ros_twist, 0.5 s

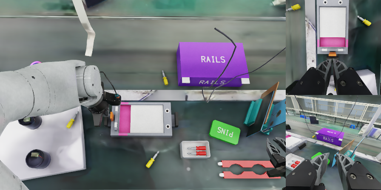R 224 -413 176, 89 22 -41, 28 -95 10, 22. L 336 126 114, 0 -14 -99, -100 -1 0, 0. Camera 96 -2 859, 38 0 -92, 1 -100 1

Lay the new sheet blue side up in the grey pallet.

right_twist: {linear: {x: 0.028, y: 0.016, z: -0.131}, angular: {x: -0.01, y: -0.54, z: -0.80}}
right_gripper: {position: 0.022}
left_twist: {linear: {x: 0.000, y: 0.000, z: 0.000}, angular: {x: 0.00, y: 0.00, z: 0.00}}
left_gripper: {position: 0.000}
